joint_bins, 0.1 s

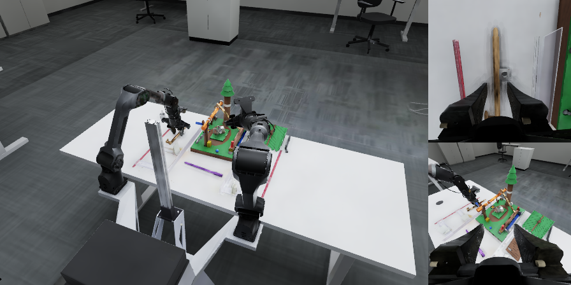R joints 9 67 -43 67 31 -80, 312 -141 280, 65 55 -52, 65 -76 0, 60. L joints -7 123 -82 -2 41 -9, 442 235 21, 19 0 -98, -1 -100 -1, 39. Camera -614 -423 926, 72 31 -62, 38 -92 -1

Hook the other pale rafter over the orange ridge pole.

128 128 128 128 128 128 155 128 128 128 128 127 129 47
